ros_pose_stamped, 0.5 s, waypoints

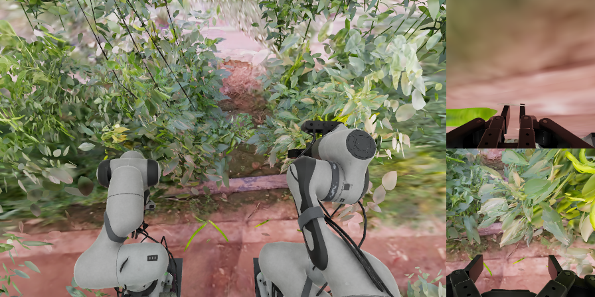R 344 -318 727, 45 2 -89, -3 -100 -4, 88. L 257 451 15, -67 19 -71, -25 -97 -2, 17. Camera -126 -11 1509, 54 -2 -84, -1 -100 2
right_pose: {position: {x: 0.3436, y: -0.3182, z: 0.7274}, orientation: {x: -0.972, y: 0.019, z: -0.232, w: 0.016}}
right_gripper: {position: 0.0883}
left_pose: {position: {x: 0.2570, y: 0.4506, z: 0.0151}, orientation: {x: -0.919, y: 0.114, z: 0.373, w: 0.057}}
left_gripper: {position: 0.0169}

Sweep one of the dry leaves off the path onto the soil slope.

right_gripper: {position: 0.0884}
left_pose: {position: {x: 0.2775, y: 0.4354, z: 0.0142}, orientation: {x: -0.930, y: 0.037, z: 0.365, w: 0.013}}
left_gripper: {position: 0.0166}
